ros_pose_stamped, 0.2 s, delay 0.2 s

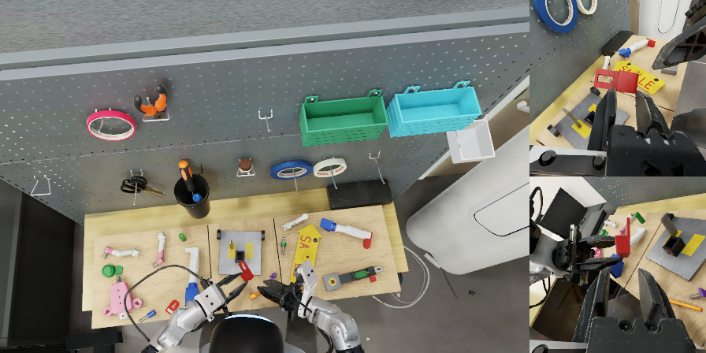R 184 -8 211, 35 89 -30, 54 -45 -71, 29. L 197 51 198, 64 -72 -26, -76 -59 -26, 22. Camera 75 -10 1257, 36 2 -93, 8 -100 1
right_pose: {position: {x: 0.1842, y: -0.0075, z: 0.2111}, orientation: {x: -0.794, y: -0.146, z: -0.310, w: 0.501}}
right_gripper: {position: 0.0287}
left_pose: {position: {x: 0.1966, y: 0.0511, z: 0.1979}, orientation: {x: 0.675, y: -0.418, z: 0.584, w: 0.171}}
left_gripper: {position: 0.0220}

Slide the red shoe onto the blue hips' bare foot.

right_pose: {position: {x: 0.1824, y: -0.0041, z: 0.2127}, orientation: {x: -0.788, y: -0.150, z: -0.312, w: 0.509}}
right_gripper: {position: 0.0288}
left_pose: {position: {x: 0.1903, y: 0.0466, z: 0.1977}, orientation: {x: 0.673, y: -0.417, z: 0.584, w: 0.179}}
left_gripper: {position: 0.0000}
